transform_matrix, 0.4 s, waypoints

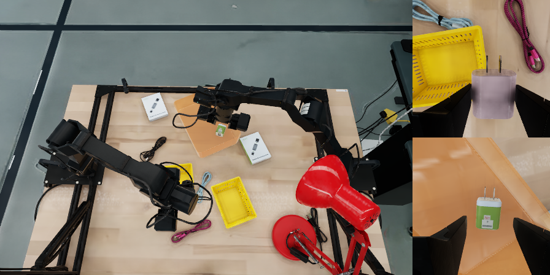R 175 -43 69, 10 0 -99, -26 -96 -2, 47. L -143 121 120, -1 -9 -100, -100 0 1, 42. Camera -336 7 1023, 43 1 -90, 2 -100 0
right matrix: 0.959 -0.263 0.104 0.175 -0.264 -0.965 -0.005 -0.043 0.102 -0.023 -0.995 0.069; gripper: 0.047
left matrix: -0.002 -1.000 -0.007 -0.143 -0.995 0.002 -0.095 0.121 0.095 0.007 -0.995 0.120; gripper: 0.042

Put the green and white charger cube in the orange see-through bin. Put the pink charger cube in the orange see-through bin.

right matrix: 0.965 0.257 0.050 0.166 0.252 -0.964 0.090 -0.093 0.072 -0.074 -0.995 0.109; gripper: 0.048
left matrix: 0.005 -1.000 -0.004 -0.022 -0.995 -0.005 -0.099 0.084 0.099 0.005 -0.995 0.120; gripper: 0.030
